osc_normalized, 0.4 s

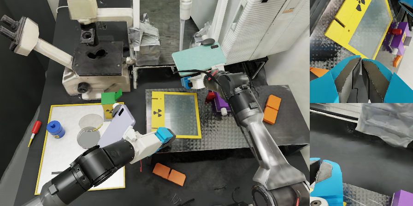R 464 -211 198, 64 10 -76, 16 -99 0, 0. L 243 -112 207, 41 -60 -69, 35 -60 72, 0. Camera -3 10 856, 50 -12 -86, -14 -99 6

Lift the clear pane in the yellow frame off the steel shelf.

[-0.002, -0.001, 0.003, 0.000, 0.000, 0.000, 1.00, -0.009, -0.019, -0.027, -0.002, 0.030, 0.002, 1.00]
